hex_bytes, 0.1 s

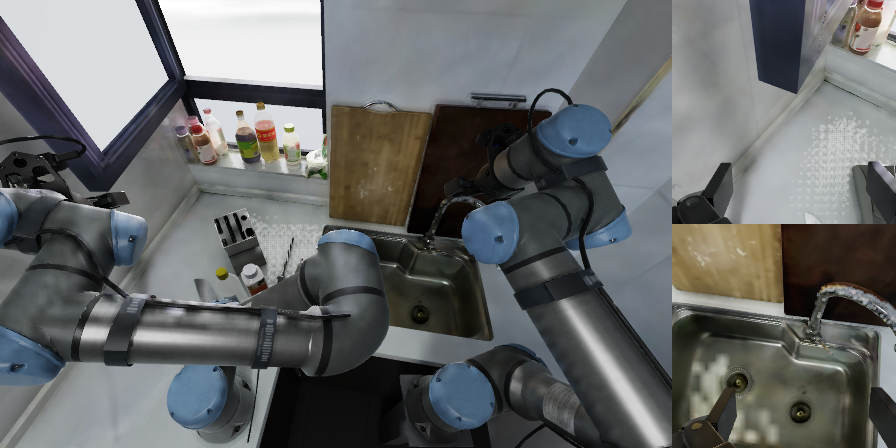R 323 466 491, -2 87 49, 100 2 0, 87. L -515 434 418, -34 64 69, 89 -2 46, 88. Camera 1079, 0 76 66, 100 -1 0

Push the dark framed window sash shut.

80080080080080080000F83D8218417C485983C000
